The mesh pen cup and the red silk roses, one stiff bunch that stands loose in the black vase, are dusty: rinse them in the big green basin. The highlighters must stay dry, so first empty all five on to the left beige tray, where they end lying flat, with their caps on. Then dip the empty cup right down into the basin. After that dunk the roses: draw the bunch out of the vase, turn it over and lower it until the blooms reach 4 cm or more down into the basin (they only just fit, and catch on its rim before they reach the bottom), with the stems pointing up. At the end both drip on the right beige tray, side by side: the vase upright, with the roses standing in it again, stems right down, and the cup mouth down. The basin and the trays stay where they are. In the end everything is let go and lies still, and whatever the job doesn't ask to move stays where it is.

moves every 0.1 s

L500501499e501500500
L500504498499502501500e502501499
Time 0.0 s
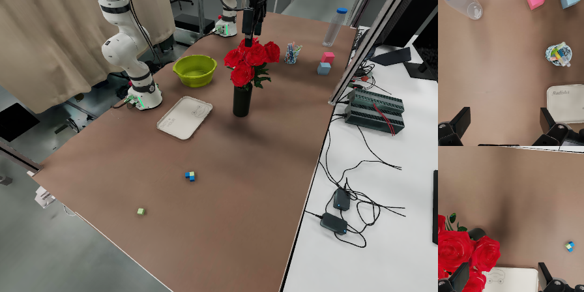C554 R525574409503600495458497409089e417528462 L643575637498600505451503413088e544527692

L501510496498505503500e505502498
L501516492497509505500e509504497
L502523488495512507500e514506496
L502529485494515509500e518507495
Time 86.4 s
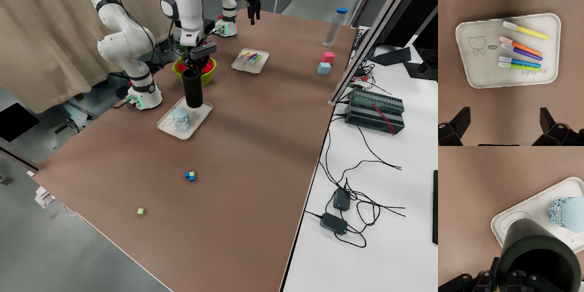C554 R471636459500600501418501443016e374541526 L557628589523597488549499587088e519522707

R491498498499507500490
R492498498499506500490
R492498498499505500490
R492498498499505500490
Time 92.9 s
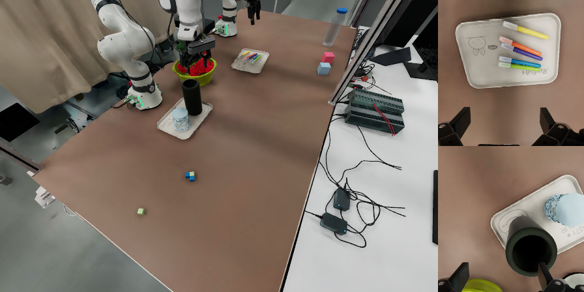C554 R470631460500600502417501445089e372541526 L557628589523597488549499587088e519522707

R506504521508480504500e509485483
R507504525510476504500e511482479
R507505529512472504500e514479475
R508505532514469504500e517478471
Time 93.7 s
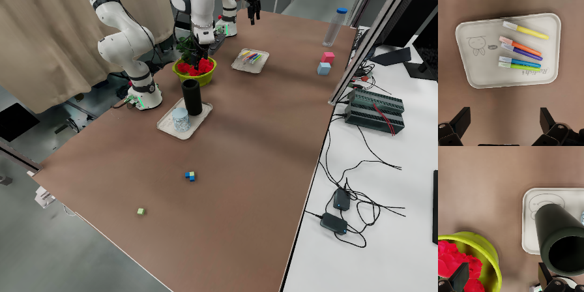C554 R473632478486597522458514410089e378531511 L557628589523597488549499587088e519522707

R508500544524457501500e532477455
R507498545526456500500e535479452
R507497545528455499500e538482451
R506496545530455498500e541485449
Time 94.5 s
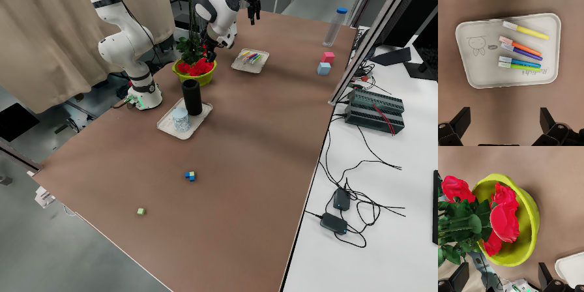C554 R475631502461579546530559425089e396523488 L557628589523597488549499587088e519522707

R504490541540459492500e551504451
R504490538541460491500e553509453
R504490535542462491500e554513456
R504490533543465491500e555517459
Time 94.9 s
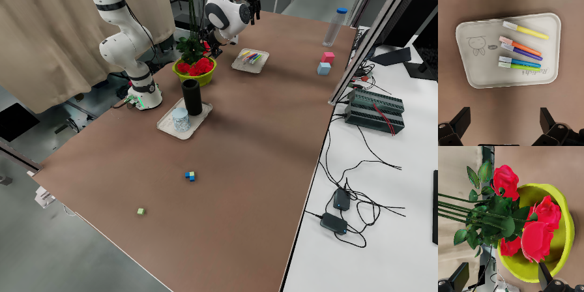C554 R474629515444562555558577473089e411525474 L557628589523597488549499587088e519522707

R505489531544467490500e554521460
R505488529545470490500e552524462
R505488526546472490500e550527465
R505488524546475490500e549530469
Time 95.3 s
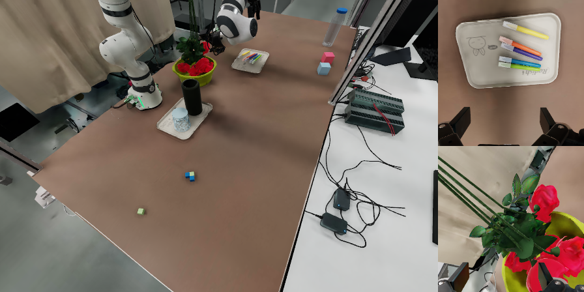C554 R474627523432544558565572522089e424531465 L557628589523597488549499587088e519522707

R505490522545477490500e547532472
R505491522544480491500e545533476
R505492520542482491500e542534480
R505492519541484492500e539534483
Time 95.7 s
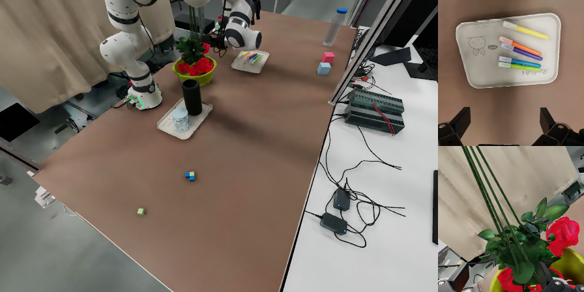C554 R474626528423526558562552559089e436539458 L557628589523597488549499587088e519522707

R504493516539486492500e535534486
R504493515537488492500e532532488
R504494513535490493500e528530491
R504494511532492494500e524528493
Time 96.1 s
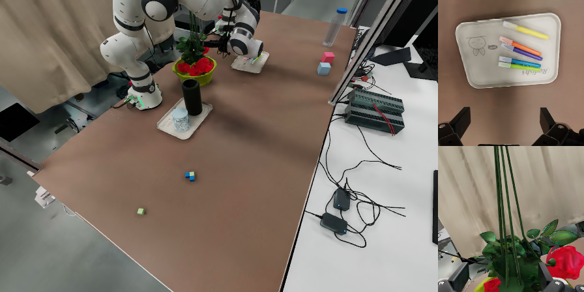C554 R474627532418513556557530576089e445547455 L557628589523597488549499587088e519522707

R504494510529494494500e521525494
R504494508526495495500e517521496
R503493506522496495500e513517497
R503492505519497495500e510513499
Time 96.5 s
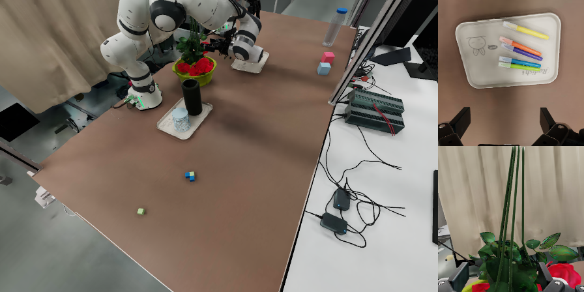C554 R474628534416503554554511584089e450554453 L557628589523597488549499587088e519522707

R503491504514498496500e506508500
R503491503511498496500e503503501
R502490503508499496500
R501490503507499496500
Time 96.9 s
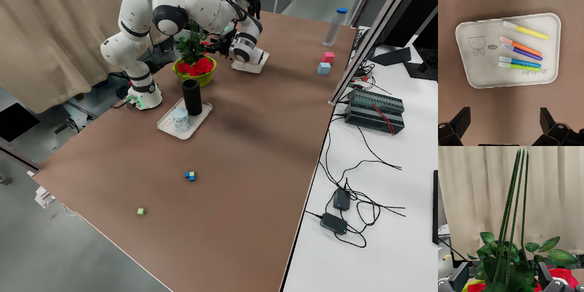C554 R475628534415500553553505585089e452557453 L557628589523597488549499587088e519522707

R501490502506499496500
R501490502506499496500
R501492502505500497500
R500494502503500498500
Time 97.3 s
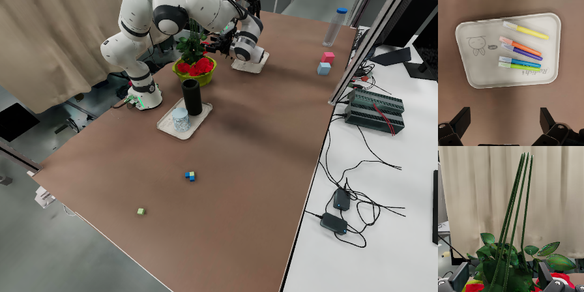C554 R475627534415500552552500585089e452557453 L557628589523597488549499587088e519522707

R499496502
R499497501
R499498501
R500498501
R500498501
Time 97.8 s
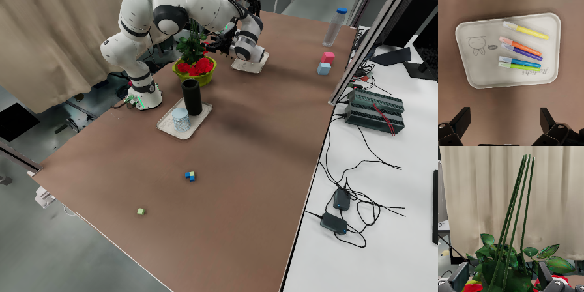C554 R475626535415500552552498585089e452557453 L557628589523597488549499587088e519522707

hold
hold
hold
R498501500
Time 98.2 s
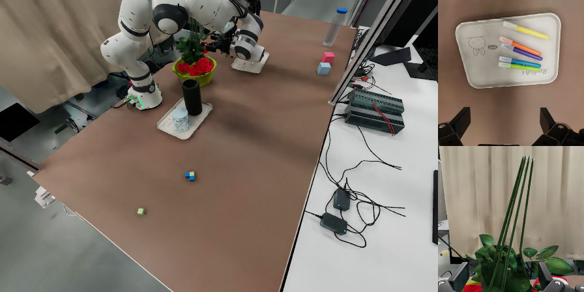C554 R475625535415500552552498585089e452556454 L557628589523597488549499587088e519522707

R498501500
R498501500
hold
hold
hold
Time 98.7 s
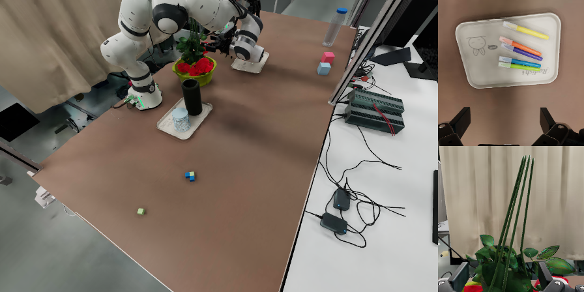C554 R475625535415500552552498585089e452556454 L557628589523597488549499587088e519522707

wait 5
R492510508497500500500
R484519517495500501500
R481524521493500501500
R473523526493500501500
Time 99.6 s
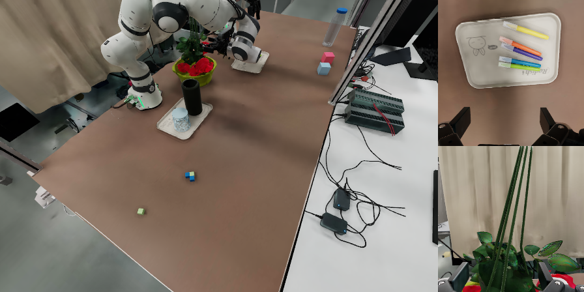C554 R471629538414500552552502586089e452556455 L557628589523597488549499587088e519522707

R471519526494500500500
R471515523495500500500
R480509516496501499500
R483505513497501498500
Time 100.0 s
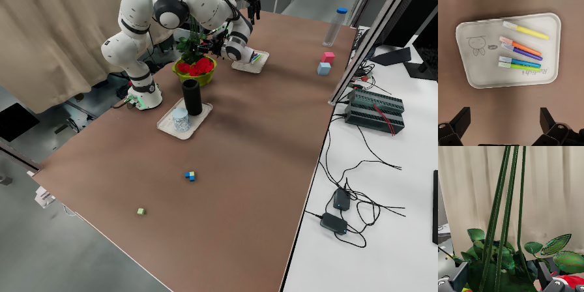C554 R463633544414501551551506586089e452554458 L557628589523597488549499587088e519522707

R485503512498501498500
R485502512
R485502512
R487502511
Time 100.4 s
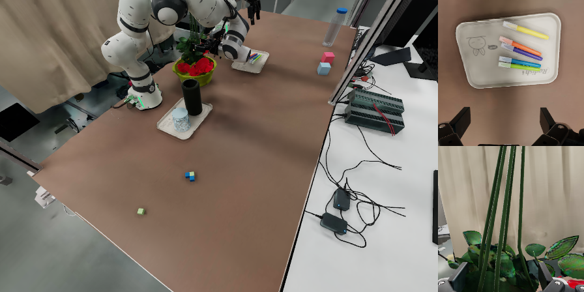C554 R459634546414501551551508586089e450552459 L557628589523597488549499587088e519522707

R489502510
R490502509501501497500
R491502509501501497500
R491502509501501497500
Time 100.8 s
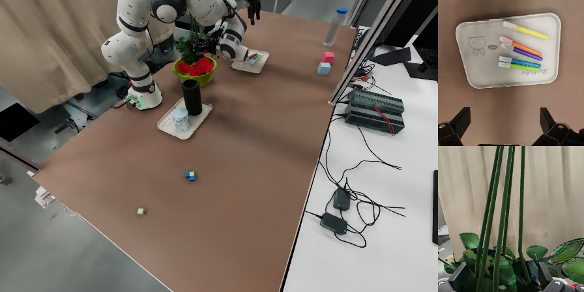C554 R456634548414501551551509586089e449550460 L557628589523597488549499587088e519522707

R493502508502501497500
R496502507502501497500
R498502505502500497500
R499502505502500497500
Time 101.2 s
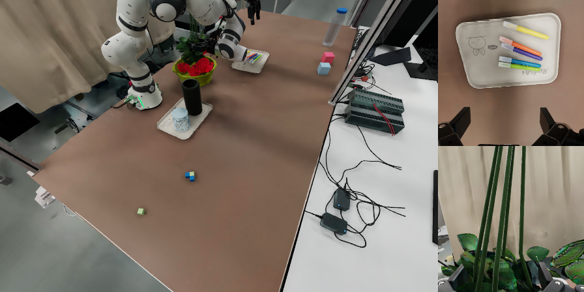C554 R455634549414501551551509585089e448550461 L557628589523597488549499587088e519522707

R500501505502500497500
R500501505502500497500
R500501504
hold
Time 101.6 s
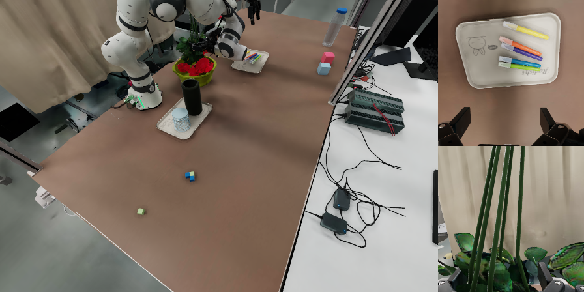C554 R454634550414503551551507586089e448549461 L557628589523597488549499587088e519522707

hold
hold
R500500498
R500500498
